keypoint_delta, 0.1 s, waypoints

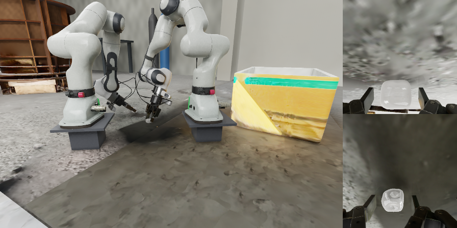R -150 414 1158, -34 91 -25, 60 0 -80, 59. L -303 414 1391, 67 64 38, -49 0 87, 72. Camera 435, 0 31 95, 100 0 0

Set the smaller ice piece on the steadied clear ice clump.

R499504499525500469477499532 L500499500501500497497500505
